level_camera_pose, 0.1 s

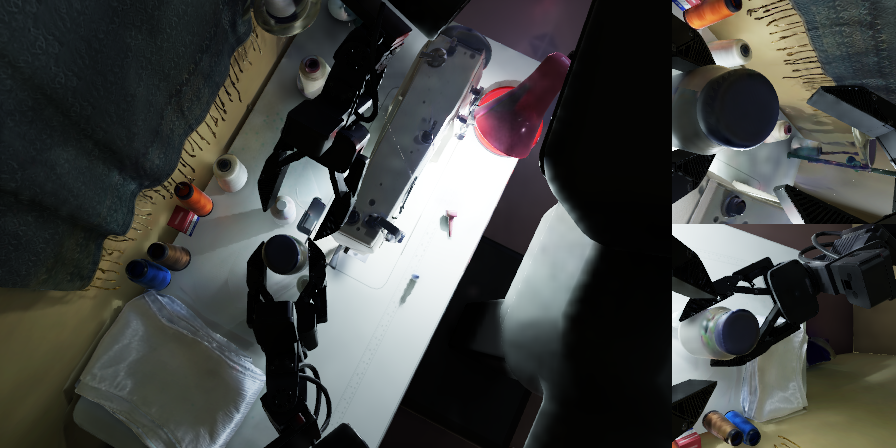R -58 678 129, -38 68 -63, -86 0 51, 73. L -74 766 105, -6 48 88, 100 -1 8, 64. Camera 1000, 0 98 18, 100 0 0
R486669282462568437414500551073 L482692276494548588600499508064

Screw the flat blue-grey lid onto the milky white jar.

R486667282463567436414500551074 L482692276494548587600499508024
